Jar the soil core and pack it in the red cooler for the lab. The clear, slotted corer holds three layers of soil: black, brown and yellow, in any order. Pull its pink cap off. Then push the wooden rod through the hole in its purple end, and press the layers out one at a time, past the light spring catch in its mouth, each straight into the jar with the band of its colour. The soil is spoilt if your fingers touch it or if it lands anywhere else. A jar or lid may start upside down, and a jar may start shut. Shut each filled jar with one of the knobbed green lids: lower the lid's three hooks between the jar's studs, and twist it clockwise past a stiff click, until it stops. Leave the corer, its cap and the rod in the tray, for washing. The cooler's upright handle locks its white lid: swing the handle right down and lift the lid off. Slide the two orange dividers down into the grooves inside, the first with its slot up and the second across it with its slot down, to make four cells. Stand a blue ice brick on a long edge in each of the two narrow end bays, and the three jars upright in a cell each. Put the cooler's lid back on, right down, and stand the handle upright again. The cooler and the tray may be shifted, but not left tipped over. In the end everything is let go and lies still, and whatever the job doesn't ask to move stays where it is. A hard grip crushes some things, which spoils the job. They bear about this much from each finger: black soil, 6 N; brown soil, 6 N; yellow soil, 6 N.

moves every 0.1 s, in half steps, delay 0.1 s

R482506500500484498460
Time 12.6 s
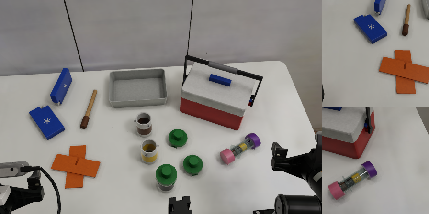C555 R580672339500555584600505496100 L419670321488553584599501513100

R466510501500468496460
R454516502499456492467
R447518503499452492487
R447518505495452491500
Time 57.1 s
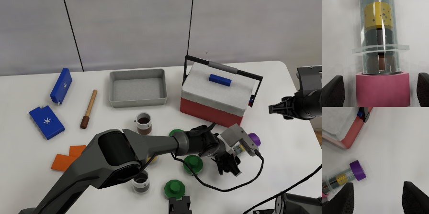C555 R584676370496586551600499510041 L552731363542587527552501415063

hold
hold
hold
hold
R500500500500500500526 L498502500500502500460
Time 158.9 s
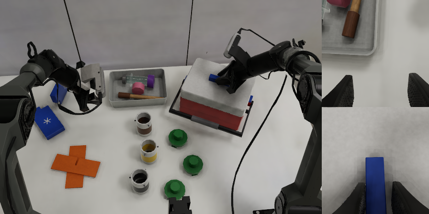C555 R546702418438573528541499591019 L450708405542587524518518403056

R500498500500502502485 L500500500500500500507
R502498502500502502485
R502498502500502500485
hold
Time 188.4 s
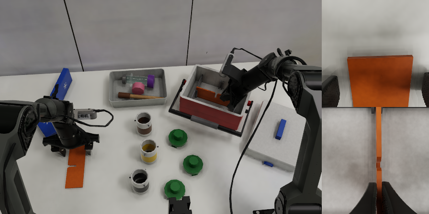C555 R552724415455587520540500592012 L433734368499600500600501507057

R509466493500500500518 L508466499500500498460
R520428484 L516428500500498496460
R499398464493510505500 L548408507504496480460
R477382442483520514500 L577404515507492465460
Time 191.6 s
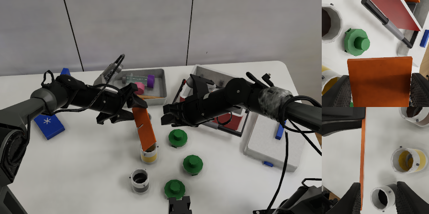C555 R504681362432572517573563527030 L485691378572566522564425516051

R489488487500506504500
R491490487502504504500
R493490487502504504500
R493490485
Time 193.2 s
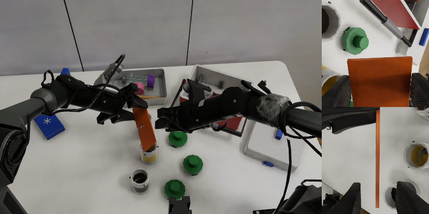C555 R500680359431570519572565522030 L485691378572566521564425516051

R485514505498502500500
R475524510
R469532513496502498500
R475528514
R475522512
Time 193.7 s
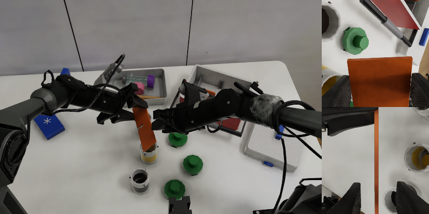C555 R498683359432571519573565521030 L485691378572566521564425516051

R477518510
R477516508
R479516508
R481514508
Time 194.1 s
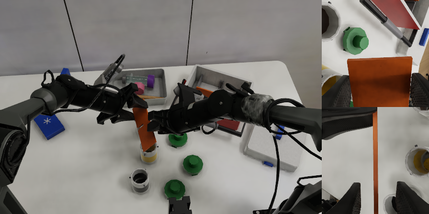C555 R495686360432571519573565521030 L485691378572566521564425516051

R481514508
R481514508
R485512507
R489508505
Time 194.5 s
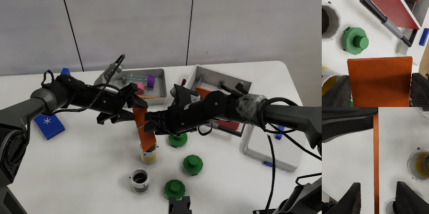C555 R493688361432571519573565521030 L485691378572566521564425516051

R492504503
R494504503
R494504503
R494502503
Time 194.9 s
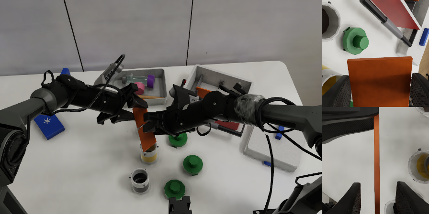C555 R492688361432571519573565521030 L485691378572566521564425516051

R496502502
hold
hold
hold
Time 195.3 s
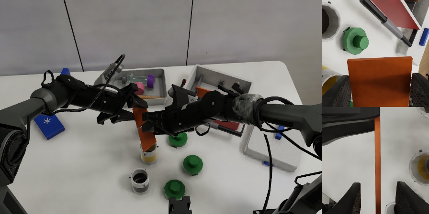C555 R492688362432571519573565521030 L485691378572566521564425516051

R500500500500500500471
R500500500500500500471
R500500500500500500486
hold
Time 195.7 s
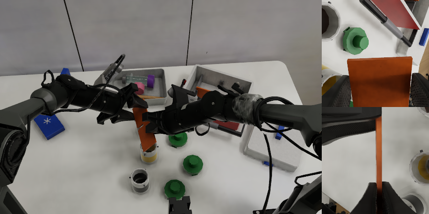C555 R492688361432571519573565521004 L485691378572566521564425516051

hold
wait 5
L500500500500500500536
L500500500500500500536
L500500500500500500528
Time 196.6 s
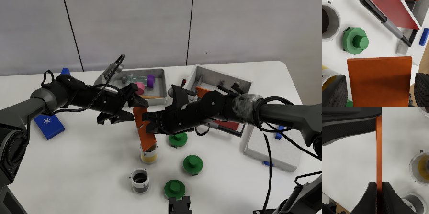C555 R492688361432571519573565521004 L485691378572566521564425516078

L500500500500500500509
hold
hold
hold
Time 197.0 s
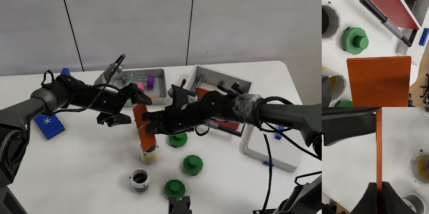C555 R492688361432571519573565521004 L485691378572566521564425516086

L478480494
L455462488
L453462486
R522504520499506492498 L442484493497496508500
R544508542496514484498 L434502500495492514500
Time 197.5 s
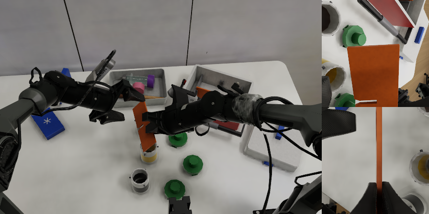C555 R492689362432571519574565520004 L479685377572566522564425515086

R559508556494518477498 L428512501494490518500
R567510561492520475498 L425524507492486523500
R569512561492520473498 L427534511494484526500
R569514559490520473498 L426538513493482527500
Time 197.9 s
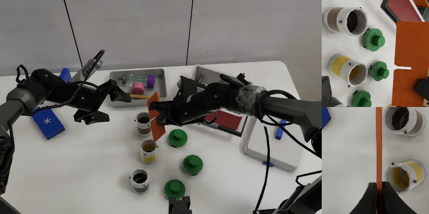C555 R501690372444579524583556509004 L468688376563574523571433522086

R569514559490520473498 L426538519495482528500
R571514561490522473498 L424540521495480530500
R571512559490522473498 L422542521495480530500
R571512559492522473498 L422544523495480530500
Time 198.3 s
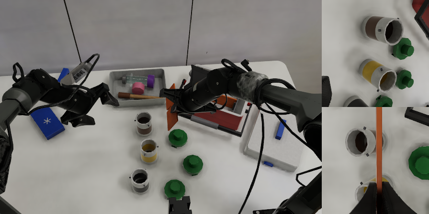C555 R512691382459587526590544496004 L458693378550583525578444529086

R573512559493522471498 L420546523493480529500
R573512559491522471498 L422546523493480527500
R575510559491522471498 L421544525495480530500
R575510559490522473498 L421542527495480530500
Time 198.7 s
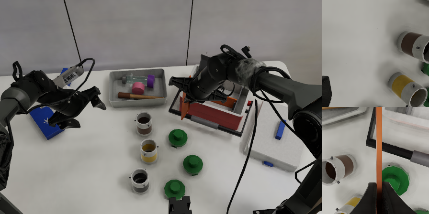C555 R521693391473592527594532486004 L448699379537590525582456537086

R575510557490522473498 L421540527497480530500
R575510557491524471498 L419540527497480528500
R577510557491524471498 L419540527497480530500
R577508555493524471498 L421538527497480528500
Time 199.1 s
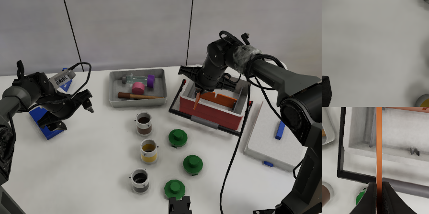C555 R531695401489596525595518474004 L437705381520595525584470546086

R574518551492522473498 L417540528497480530500
R566526544492520477498 L417538526497480530500
R557530536494516481498 L425536525499482528500
R542520522495512485498 L446522521500488520500
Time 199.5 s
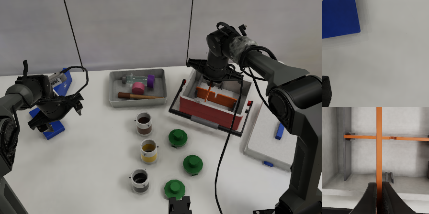C555 R541699411505598521593504463004 L424713383501598521582487556086

R527508511497508492498 L456518522502490516500
R518498504499504494498 L460516520503490514500
R514496499 L460518520501490514500
R514498497 L462516519501492512500
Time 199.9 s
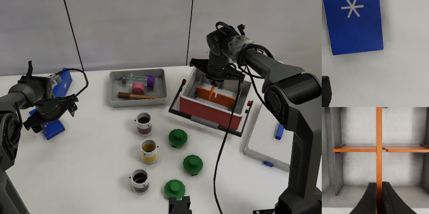C555 R543700412507597521592502461004 L418715385492598520580494560086

R512498497 L468512517501494510500
R512498499 L470510515503494510500
R510498499 L472510515503494508500
R508498501 L474512516503494508500
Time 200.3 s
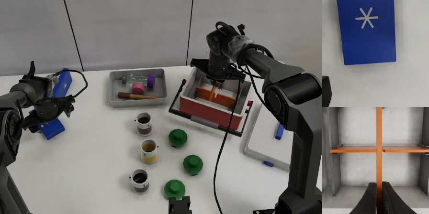C555 R544700412509597521592500460004 L415717385487597519579498562086

R504498500 L474512516501494508500
L480508516501496506500
L485504515
L489504511
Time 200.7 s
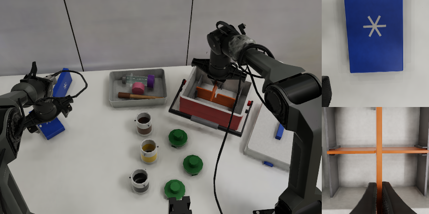C555 R545700412509597520592500460004 L413718386484597519578500563086

L489504509
L489504509
L489504509
L493502507
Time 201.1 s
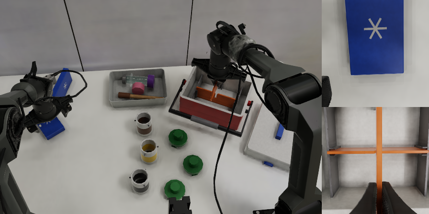C555 R544700412509597520592500460004 L412718387484597518577501563086

L495500506
L498500504
hold
hold
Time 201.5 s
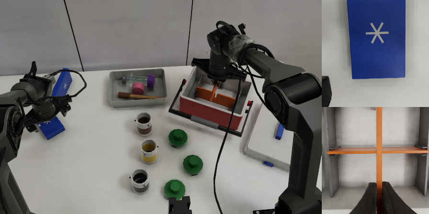C555 R544700412509597520592500460004 L411719387483597519577501564086

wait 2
R502508498
R506516497502498502498
R504524496
R502528500
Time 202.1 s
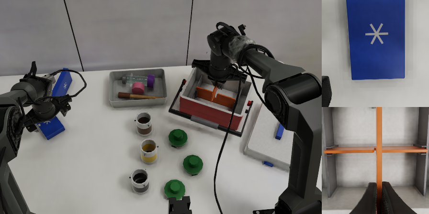C555 R546702411510598519592499460004 L411719387483597519577501564086

R501514510
R504508516
R504506516
R502504516
